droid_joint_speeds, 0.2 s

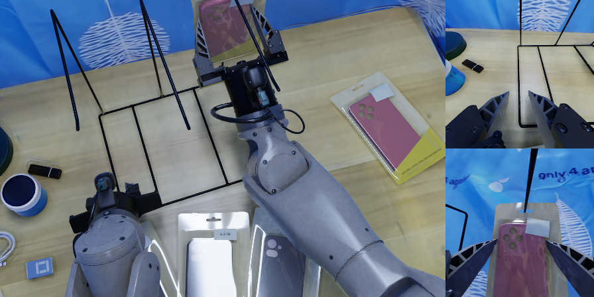R joints -71 -86 59 -58 6 -42 -18, 589 -36 226, 89 18 42, 20 -98 0, 81. L joints 107 -85 -79 -110 -24 44 32, 402 178 25, 67 11 -73, 17 -98 1, 33. Camera 103 37 859, 39 -6 -92, -14 -99 0

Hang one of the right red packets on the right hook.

[-0.53, 0.32, 0.00, -0.89, 0.02, 0.46, -0.02, 0.00, 0.19, -0.15, -0.05, -0.54, -0.07, 0.49, 0.26, 0.09]
